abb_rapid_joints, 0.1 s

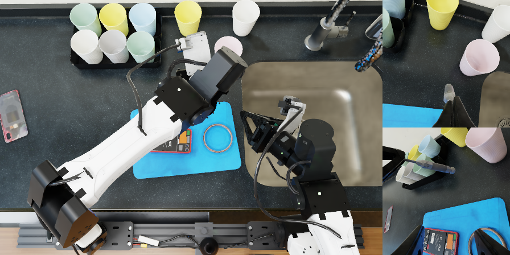R joints 6 43 29 -14 -29 35, 266 -137 197, 71 56 -43, 15 -71 -69, 44. L joints -47 104 93 -43 -28 -46, 377 -35 218, 69 -5 -72, 9 -98 16, 3. Camera 55 -14 887, 26 1 -96, 0 -100 -1
T_ROB_R: MoveAbsJ [6.3,43.5,28.6,-13.6,-28.9,34.8], vmax, fine, tool0;
T_ROB_R: g_MoveTo 44.5;
T_ROB_L: MoveAbsJ [-46.7,103.8,93.0,-43.3,-28.5,-45.9], vmax, fine, tool0;
T_ROB_L: g_MoveTo 3.0;

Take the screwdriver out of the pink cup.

T_ROB_R: MoveAbsJ [7.9,48.3,33.0,-15.3,-32.3,41.6], vmax, fine, tool0;
T_ROB_R: g_MoveTo 44.0;
T_ROB_L: MoveAbsJ [-45.1,91.3,79.8,-38.7,-23.3,-48.7], vmax, fine, tool0;
T_ROB_L: g_MoveTo 0.0;
